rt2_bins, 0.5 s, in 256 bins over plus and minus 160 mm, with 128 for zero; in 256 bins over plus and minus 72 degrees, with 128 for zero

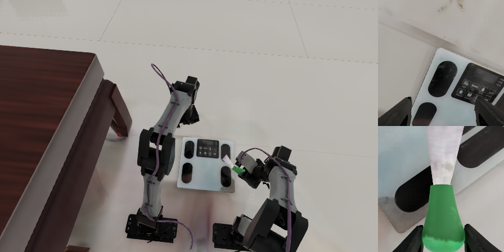R 233 -183 103, 30 40 -86, 82 -56 2, 34. L 407 84 172, 11 1 -99, 41 -91 4, 55. Camera -85 36 931, 54 3 -84, 9 -100 2

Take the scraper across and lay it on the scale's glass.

0 138 212 133 128 128 133 255 83 98 128 113 155 166 95
